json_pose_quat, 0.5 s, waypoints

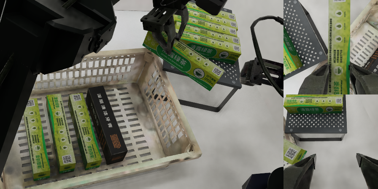R 221 -245 267, 59 -16 -79, -26 -96 0, 69. L 336 -80 245, -24 -33 -91, -74 67 -5, 26. Camera -118 201 713, 54 -31 -78, -18 -95 26
{"right": {"position": [0.221, -0.245, 0.267], "rotation": [0.043, 0.938, -0.126, 0.321], "gripper": 0.069}, "left": {"position": [0.336, -0.080, 0.245], "rotation": [0.179, 0.390, -0.897, 0.107], "gripper": 0.026}}

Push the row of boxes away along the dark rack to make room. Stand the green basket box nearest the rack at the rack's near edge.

{"right": {"position": [0.221, -0.245, 0.268], "rotation": [0.043, 0.938, -0.125, 0.321]}, "left": {"position": [0.357, -0.155, 0.223], "rotation": [0.155, 0.576, -0.790, 0.140], "gripper": 0.000}}
